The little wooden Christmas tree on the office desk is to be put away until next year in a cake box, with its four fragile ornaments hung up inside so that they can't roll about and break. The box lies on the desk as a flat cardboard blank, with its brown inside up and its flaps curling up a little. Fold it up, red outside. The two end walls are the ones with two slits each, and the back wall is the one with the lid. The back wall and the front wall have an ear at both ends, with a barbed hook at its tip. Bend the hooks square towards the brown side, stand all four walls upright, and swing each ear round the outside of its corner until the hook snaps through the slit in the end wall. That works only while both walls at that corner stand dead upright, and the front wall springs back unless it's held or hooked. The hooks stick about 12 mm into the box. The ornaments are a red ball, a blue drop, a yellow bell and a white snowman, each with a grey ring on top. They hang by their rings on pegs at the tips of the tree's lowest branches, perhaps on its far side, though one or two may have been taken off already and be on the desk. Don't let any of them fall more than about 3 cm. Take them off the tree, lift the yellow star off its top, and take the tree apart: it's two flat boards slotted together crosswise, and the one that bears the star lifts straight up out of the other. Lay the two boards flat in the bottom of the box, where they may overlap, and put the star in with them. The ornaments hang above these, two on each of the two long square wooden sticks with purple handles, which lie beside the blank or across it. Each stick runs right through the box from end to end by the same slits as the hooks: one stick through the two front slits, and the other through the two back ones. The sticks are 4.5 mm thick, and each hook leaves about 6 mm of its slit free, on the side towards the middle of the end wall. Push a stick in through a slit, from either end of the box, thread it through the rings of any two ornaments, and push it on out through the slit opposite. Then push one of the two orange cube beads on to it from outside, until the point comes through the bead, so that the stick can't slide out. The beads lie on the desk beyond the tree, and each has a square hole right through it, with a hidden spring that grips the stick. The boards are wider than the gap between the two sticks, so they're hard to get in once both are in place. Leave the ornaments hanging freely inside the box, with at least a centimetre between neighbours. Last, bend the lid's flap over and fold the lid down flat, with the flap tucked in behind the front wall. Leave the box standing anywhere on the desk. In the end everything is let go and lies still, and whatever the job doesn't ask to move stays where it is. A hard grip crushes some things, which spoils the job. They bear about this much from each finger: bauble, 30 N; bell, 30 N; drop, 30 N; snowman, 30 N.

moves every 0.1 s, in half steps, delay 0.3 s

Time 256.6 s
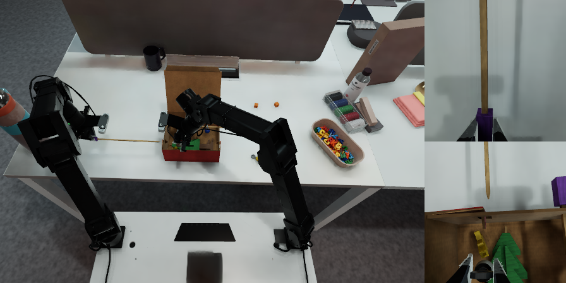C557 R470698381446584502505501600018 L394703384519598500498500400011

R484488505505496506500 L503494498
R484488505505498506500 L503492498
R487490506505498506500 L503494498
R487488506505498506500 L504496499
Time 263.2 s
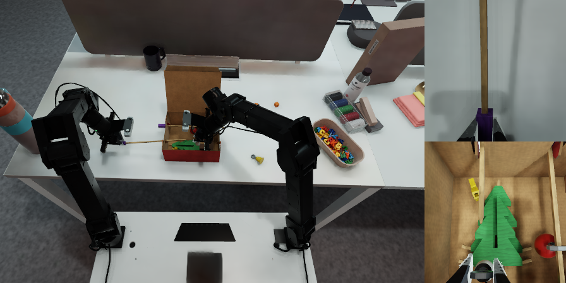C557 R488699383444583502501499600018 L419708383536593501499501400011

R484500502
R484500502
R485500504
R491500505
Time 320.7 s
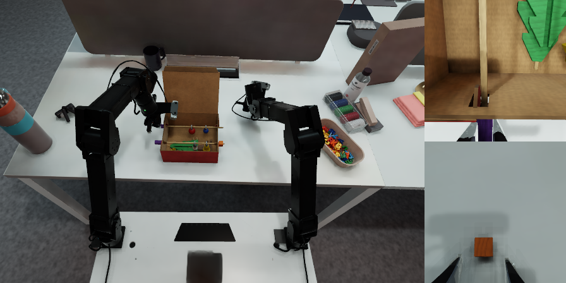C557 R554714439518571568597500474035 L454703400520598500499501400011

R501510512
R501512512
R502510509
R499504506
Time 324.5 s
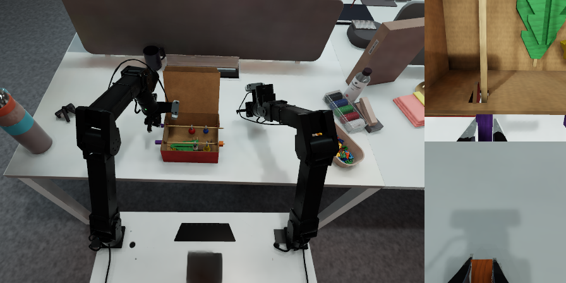C557 R546708429482574565597501525016 L454701400517598500498501400011

R476482476509458498490
R476482476509458498490
R476484476507456499490
R476486473506456498490
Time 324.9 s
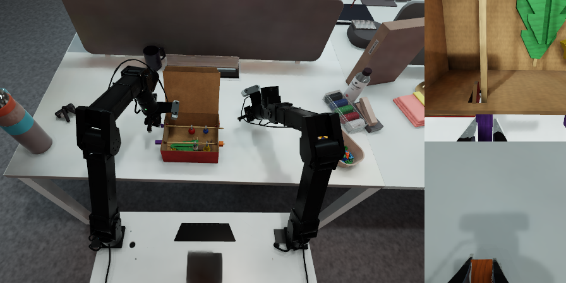C557 R542707424466573560588502547016 L454701400517599500498501400011

R475484471506456498490
R475482474507456499490
R475482474507456499490
R476486473507456499490
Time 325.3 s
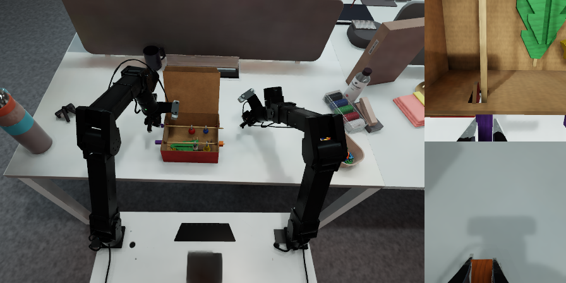C557 R537706417451573548572502569016 L454701400517599500498501400011

R475490471507456499490
R476494470504456499490
R475494469504456499490
R476494470504458499490
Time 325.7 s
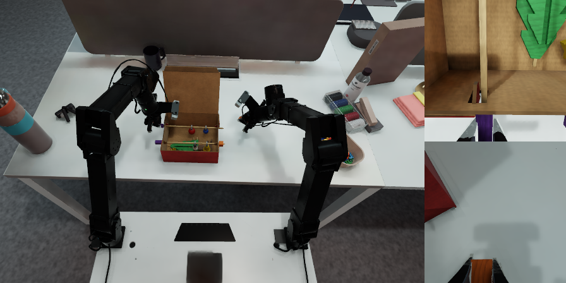C557 R533704411439572534550502586016 L454702400517599500498501400011

R477496475504462499490
R482496481504470502490
R489496489504482502490
R491496492503486500490
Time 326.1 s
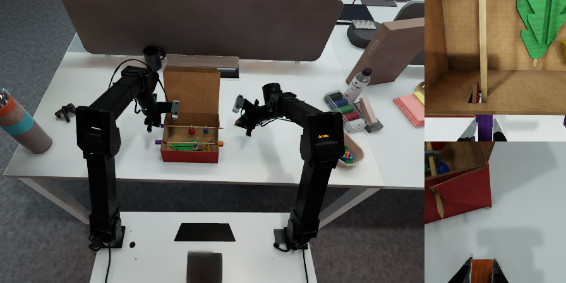C557 R529703405432572517526501596016 L454702400517599500498501400011

R489496493503484500490
R488496492503482500490
R488498492504482502490
R488496492504482502490
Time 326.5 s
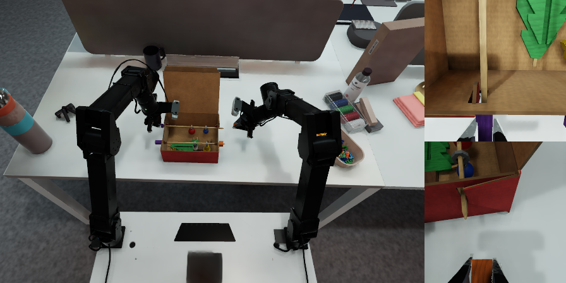C557 R526702402431571508513501599016 L454702400517599500498501400011

R491498495503488500490
R494498499501494502490
R497498502
R498498504
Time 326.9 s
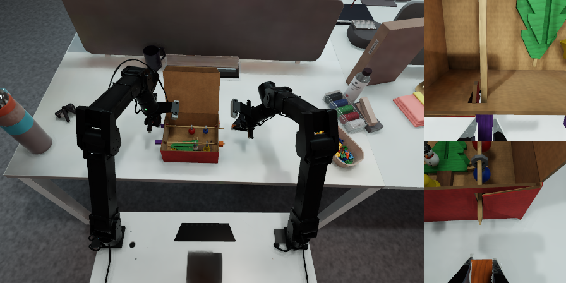C557 R525702399430571502504501600016 L454702400517599500498501400011

R498498507
R498498507
R499498506
hold
hold
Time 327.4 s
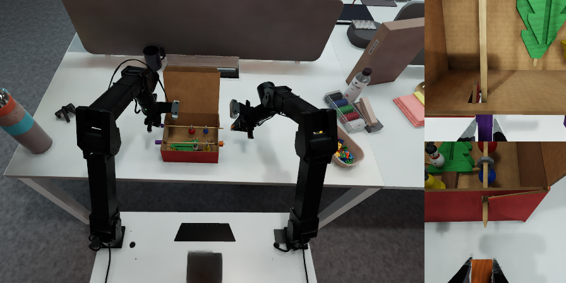C557 R524702399430571501502501600016 L454702400517599500498501400011

hold
hold
hold
hold
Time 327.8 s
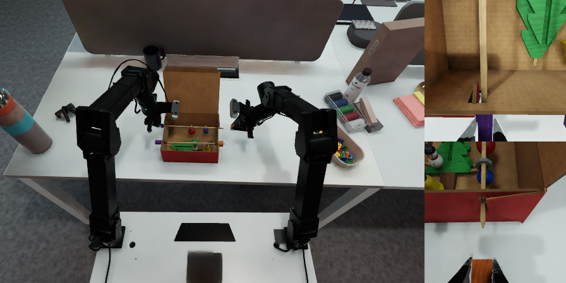C557 R524702399429571501502500600016 L454702400517599500498501400011

R492502499
R487504500
R482506499
R482508496
R485508497
R485508497
R490506497
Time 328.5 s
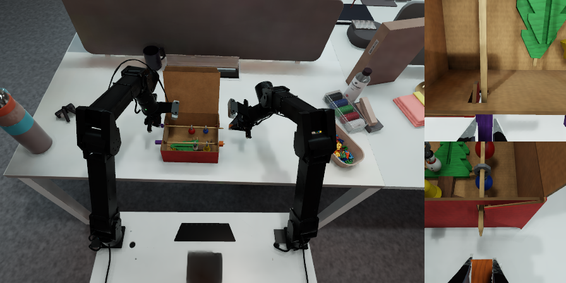C557 R522702400429570502501499600016 L454702400517599500498501400011

R496506498
R502506499
R502506499
R502506499
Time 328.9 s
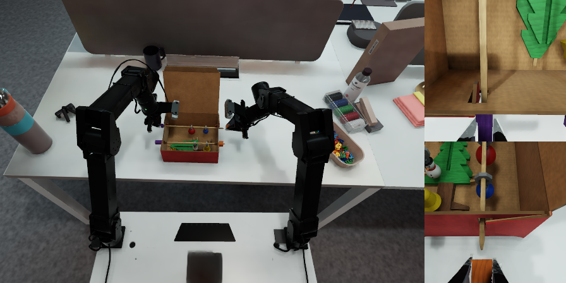C557 R519702400429570501501499600016 L454702400517599500498501400011

R502506499
R502504499
hold
hold
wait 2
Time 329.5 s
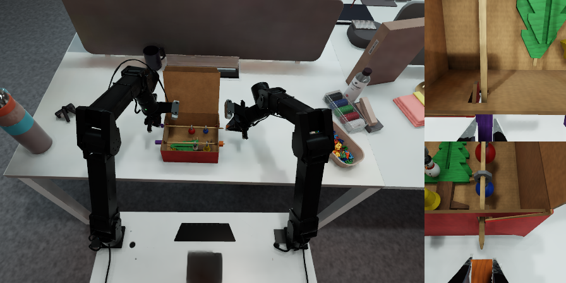C557 R520703400429571501502500600016 L454702400517599500498501400011

hold
R496498498
R492496499
R487496500
R486496501
R485496504
R485496504
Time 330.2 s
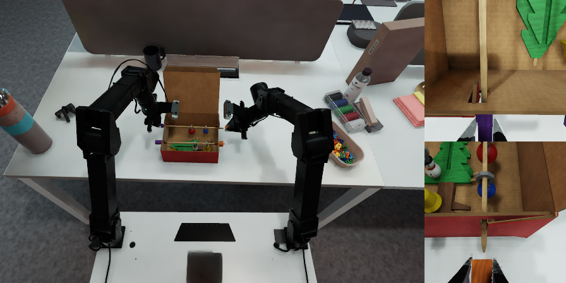C557 R519703399430571501502501600016 L454702400517599500498501400011

R482494504 L503500500
R481496502 L504500499
R486496501 L504500499
R486496501 L506500501
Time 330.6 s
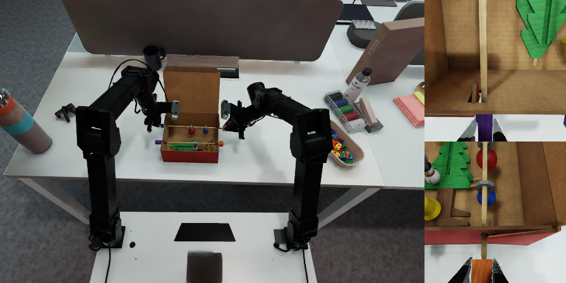C557 R516703399430571501502500600016 L454702400517599500498501400011

R483496501 L508500501
R484494502 L508500501
R488494501 L507500499
R490494500 L507502499
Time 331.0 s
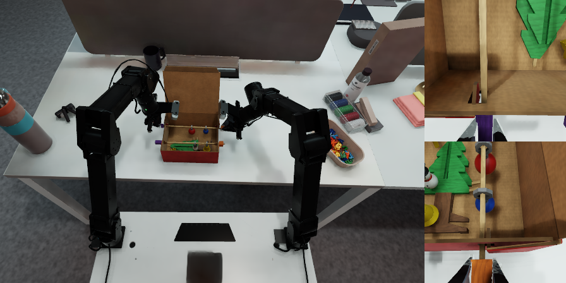C557 R514703399430572501502500600016 L454702400517599500498501400011

R492494499 L507502499
R492494499 L507502499
R490494500 L507502499
R492494499 L507502499
R492494499 L506500501
R494494499 L504500499
R494496499
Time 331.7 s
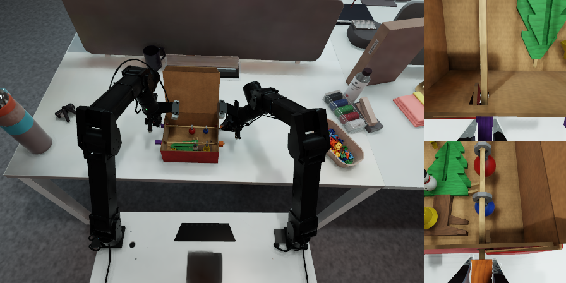C557 R513703399431572502503500600016 L454702400516599500499501400011

R494496499
R496496498
R496496498
R496496498
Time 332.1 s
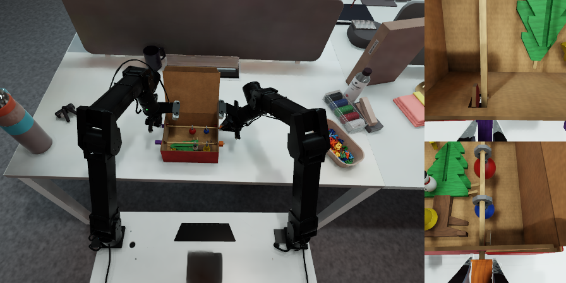C557 R513703400431572502503500600016 L454702400516599500499500400011

R497496500
R497496500
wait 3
R499498498501500502514 L501500502500500500514
R499498498501500502507 L501500502500500500512
L501500502500500500509
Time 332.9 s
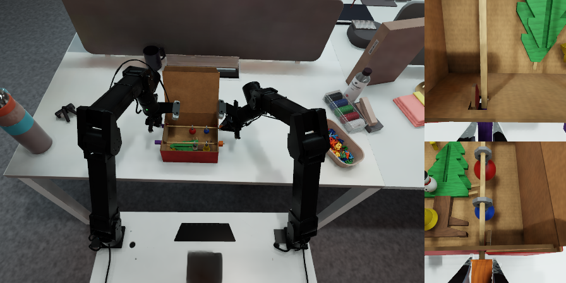C557 R513703400430572502502500600016 L454702400516599500499500400011

R510506503 L494500502
R510506503 L496500501
R510506503 L496500501
R508506504 L496500501
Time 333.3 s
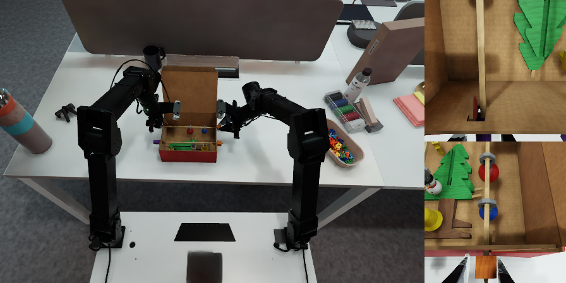C557 R512702399428569501501500600023 L455702400517598500498500400022

R520496502 L496500501
R527486502 L496500501
R530482502 L494502499
R521490501 L494502499
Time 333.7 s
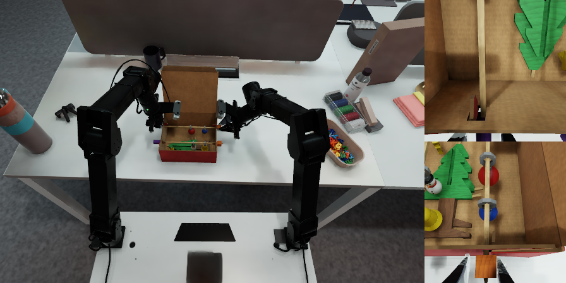C557 R512702399428570501501500600023 L455702400517598500498501400022

R517494499 L496502498
R516494500 L496502498
R518490501 L494502499
R518490501 L497500500
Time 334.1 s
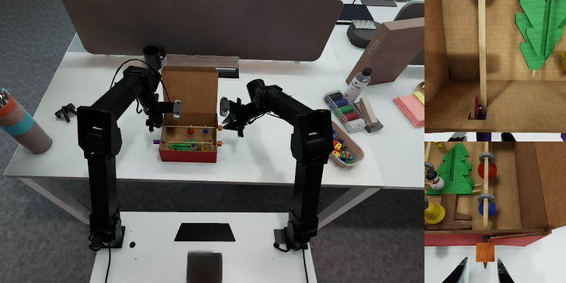C557 R516699399429570502502500600023 L455701400517598501498501400022

R517490499 L499500498
R516490500
R510494500
R507498499
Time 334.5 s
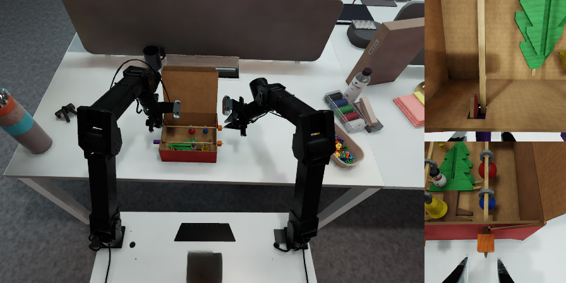C557 R518697399429571502502499600023 L455702400517599500498501400022

R504500499
R504500499
R504500499
R504500499
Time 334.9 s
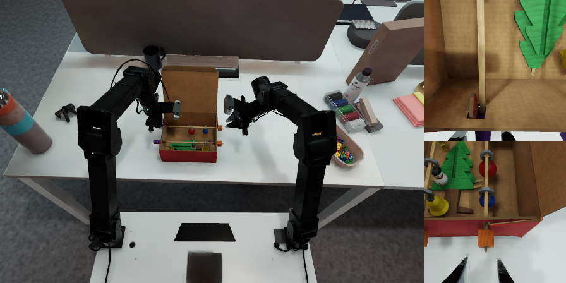C557 R519696399429571502502499600023 L455702400517599500498501400022

hold
hold
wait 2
R506482498 L493472501
R512464496 L486442498
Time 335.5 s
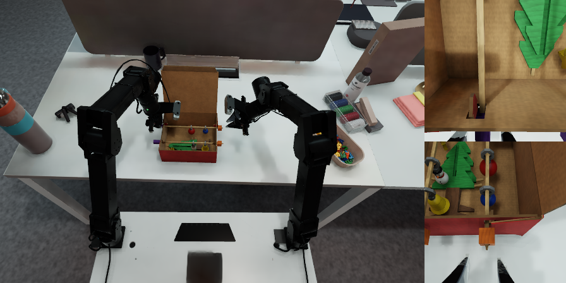C557 R519696399429571502502500600023 L455702400517599500498501400022

R495462478502512506500 L487430506500496490513
R476472460504526512500 L488434507498494481513
R458480454505534516500 L496442514496490470508
R455480462508538517500 L504452518493486462500
R458482467510542515500 L508456519492484458500
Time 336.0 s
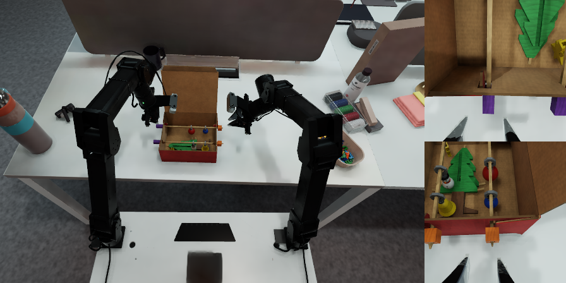C557 R520691396428570505506499600023 L453692401519598501501501400030

R458480467510542515500 L507454522494484457500
R460478465509542518477 L507454522494484457500
R460478465509544518477 L507456522494484457500
R460478465509544518490 L509464521494484457500
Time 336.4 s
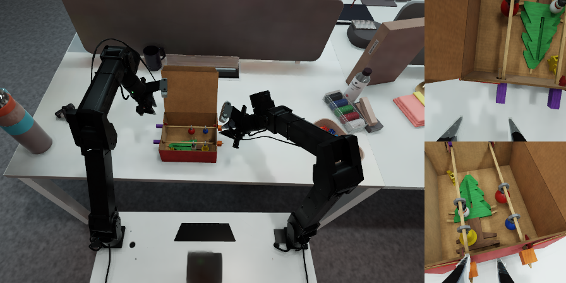C557 R512688385425562524527496596023 L451683406540592502511497401034

R461476467509544518500 L509466524495482455500
R464476467508546519500 L508470527495482455500
R464476465508546519500 L508472529495482455500
R467478465509546521500 L506480531498484456500
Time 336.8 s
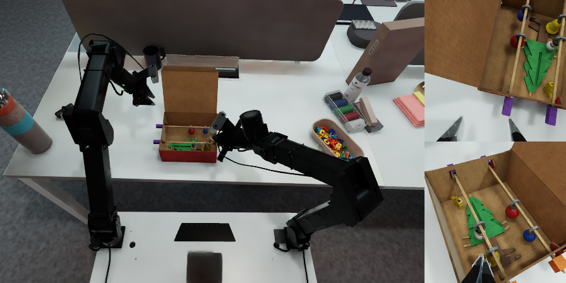C557 R503685375427553543548494587000 L451676410561579504520490403034

R472478471509544518500 L507484528498484458500
R485482484507534515500 L507488522499490470500
R490484490506530513500 L506484518503492475500
R489490489505526509500 L505486516501492476500
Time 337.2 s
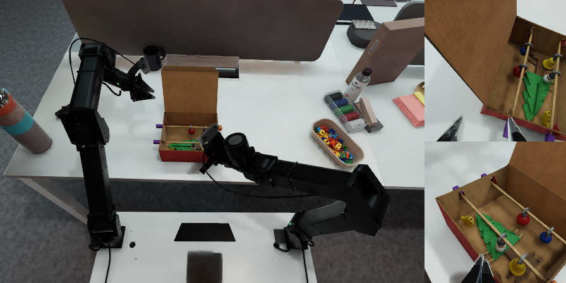C557 R495681365435544561567496574000 L451673415578562510528480406034

R487492487505524509500 L505488516503492478500
R492490493505522509500 L503482513504494482500
R495488497505518509500 L504482512505496483500
R497488500503516508500 L505482509504496486500
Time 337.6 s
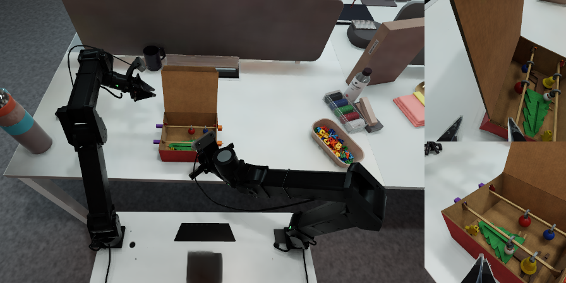C557 R492680360442539571577498564000 L451674418585551514531473409034

R500490503504512505500 L501484512504494482500
R502494506504508505500 L502480516503492478500
R503496508502506503500 L502480519503490472500
R503498508502506503500 L502480516504492476500
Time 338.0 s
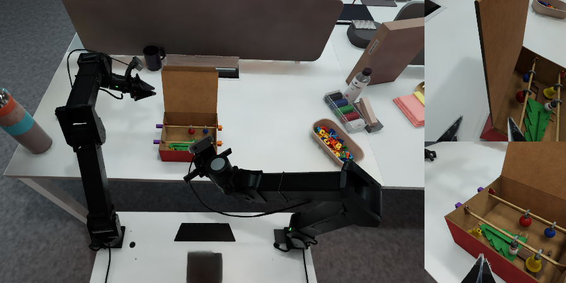C557 R490679358445536575581499559000 L451673419588545517532471410034

R503498508501506502500 L501478512506496485500
R503498508501506502500 L502480506504500492500
R502498506 L503482500503502495500
R501498504 L504484499505502496500
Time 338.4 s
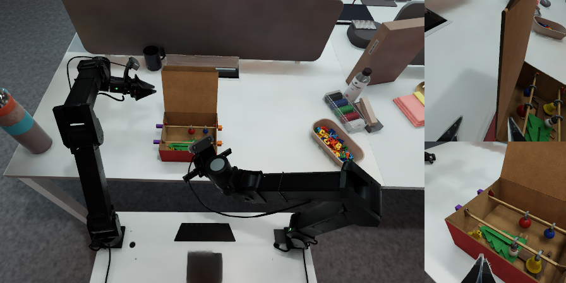C557 R490678358446536576581499558000 L451673422591534522534466412034

L504490499
L503490500
L503490500
L503492500
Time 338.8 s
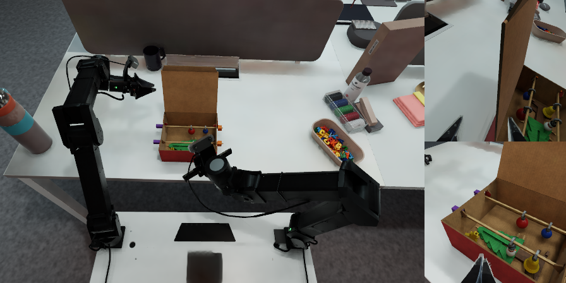C557 R490678359447535577583499556000 L451672422592533522534465412034

L500494500
L500496500
hold
hold
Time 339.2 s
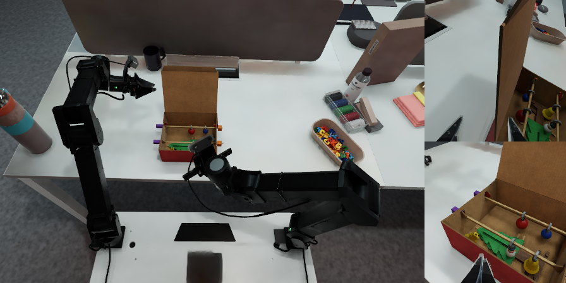C557 R490678359447535578583500556000 L451671422592532522533466412034

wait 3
L516500500
L528500503502500499500
L534500504
L524504504500500500500
L515504503
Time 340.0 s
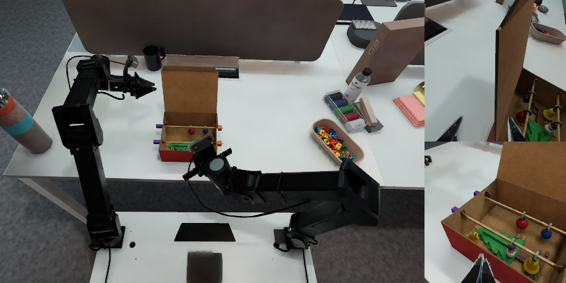C557 R490678359447535578583500556000 L453671422592531522533467411034

L514506502
L514506502
L517506502
L515508503
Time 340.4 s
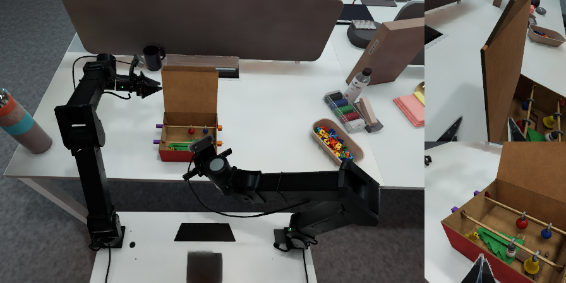C557 R490678359447535578583500556000 L458670422593530522531468411034

L512508503
L507508502498496501475
L501508504498496501475
L498508504498496504485
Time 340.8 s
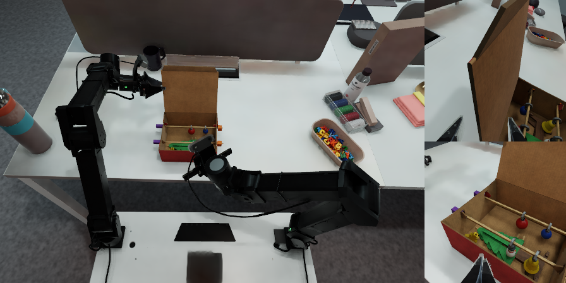C557 R490678359447535578583500556000 L461670422593530522531468410034

L500508503
L498506501
L498506501
L500506500
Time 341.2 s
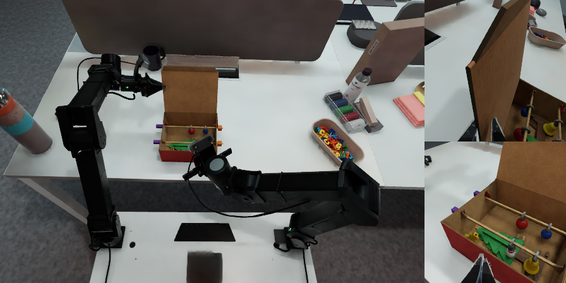C557 R490678359447535578583500556000 L461670422593530523532469411009

L500504500
hold
hold
hold
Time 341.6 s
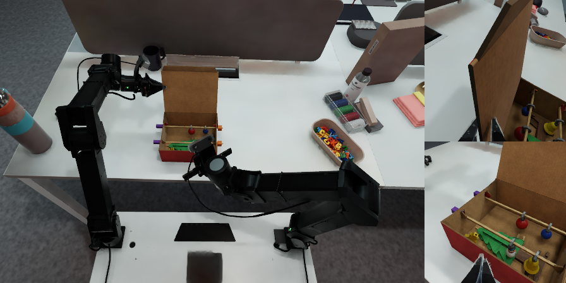C557 R490678359447535578583500556000 L461671423592531523533468411009

L500498487517500499500
L499494473533500500500
L499486470543508496500
L499484473545518495500
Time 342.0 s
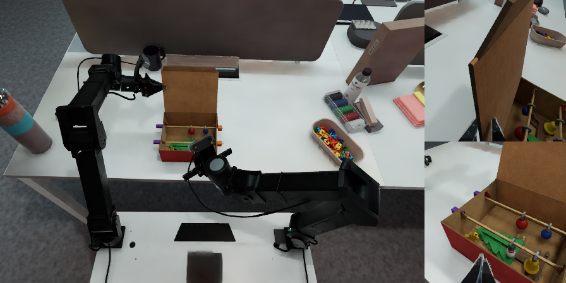C557 R490678359447535578583500556000 L461671422592531523533469411009

L502488468542526495500
L503492462540528496500
L503496462542528498500
L503500465542528498500
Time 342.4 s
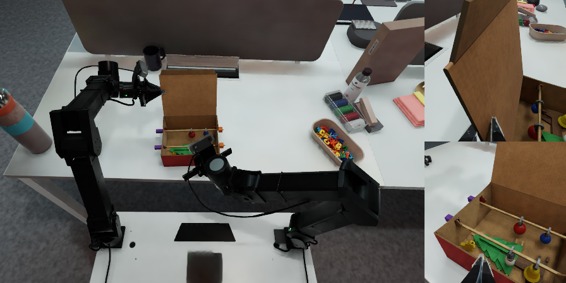C557 R490678359447535578583500556000 L461670416594524524527492404009

L501508463540526499500
L502510460540526502500
L502514460541522503490
L500518462542520505489
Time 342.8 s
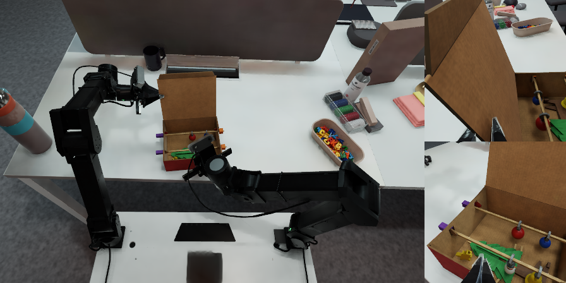C557 R490678359447535578583500556000 L461669410597520515513513402010

L498526466548512506490
L498534468551506506491
L498542471553504509491
L494550477556502512491
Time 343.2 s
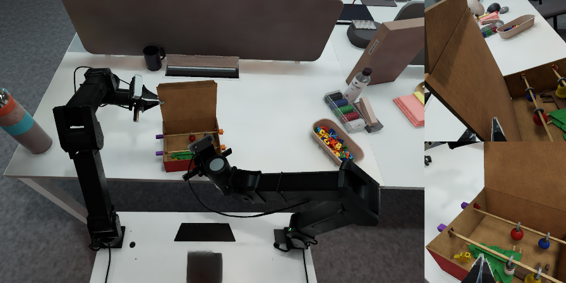C557 R490678359447535578583500556000 L462669402599515508502536407010

L494558479554500513491
L493566485556500517491
L491572492555498521491
L489578493553496522491
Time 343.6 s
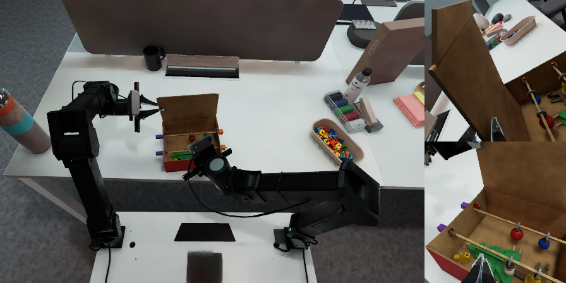C557 R490678359447535578583500556000 L462669395599508510504557418009

L489584496553492525492
L487586500550490524492
L489572506545490521495
L491554507540490515500
